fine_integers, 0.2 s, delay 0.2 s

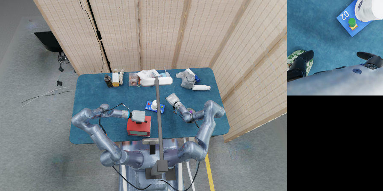R 433 -189 138, -2 1 -100, 87 49 -1, 87, tips -6 76 140, -14 147 148, -20 78 90, -37 79 82, -54 81 72. L 282 81 191, -6 1 -100, -13 -99 0, 80, tips 4 78 141, 18 144 152, 19 79 82, 36 83 73, 54 83 67. Camera -119 46 1397, 46 -1 -89, -4 -100 -2
43296,-18874,13845,-15720,-26957,-64,8706,-583,7588,13960,-1446,14736,14803,-1952,7789,9035,-3742,7940,8243,-5447,8117,7220,28248,8126,19137,-31313,2102,875,7954,379,7806,14087,1782,14420,15236,1877,7897,8225,3583,8313,7332,5434,8333,6714

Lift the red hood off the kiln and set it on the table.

43190,-18241,14009,-16157,-26898,80,8437,-585,7568,13973,-1446,14749,14801,-1952,7789,9035,-3742,7940,8243,-5447,8117,7220,28402,7837,18353,-31338,1992,872,7683,381,7794,14095,1781,14431,15235,1877,7897,8225,3583,8313,7332,5434,8333,6715
